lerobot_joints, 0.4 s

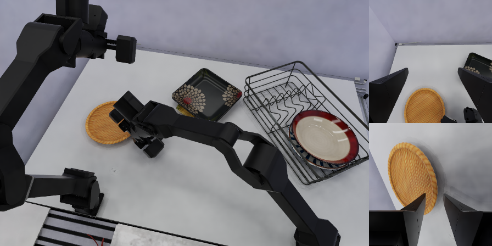R joints 68 138 113 -29 2 94, 229 252 41, 25 52 -81, -36 -73 -58, 29. L joints -1 70 74 -44 -1 0, 353 304 283, 76 0 -64, -1 -100 -1, 86. Camera -126 7 709, 54 10 -84, 19 -98 1
{"right_j1.pos": 68.0, "right_j2.pos": 138.4, "right_j3.pos": 112.8, "right_j4.pos": -29.1, "right_j5.pos": 2.1, "right_j6.pos": 93.8, "right_grip.pos": 33, "left_j1.pos": -0.9, "left_j2.pos": 69.9, "left_j3.pos": 74.2, "left_j4.pos": -44.4, "left_j5.pos": -0.7, "left_j6.pos": 0.5, "left_grip.pos": 100}

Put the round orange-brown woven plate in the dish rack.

{"right_j1.pos": 67.9, "right_j2.pos": 142.7, "right_j3.pos": 116.9, "right_j4.pos": -28.7, "right_j5.pos": 2.0, "right_j6.pos": 93.9, "right_grip.pos": 33, "left_j1.pos": -0.9, "left_j2.pos": 69.9, "left_j3.pos": 74.2, "left_j4.pos": -44.4, "left_j5.pos": -0.7, "left_j6.pos": 0.5, "left_grip.pos": 100}
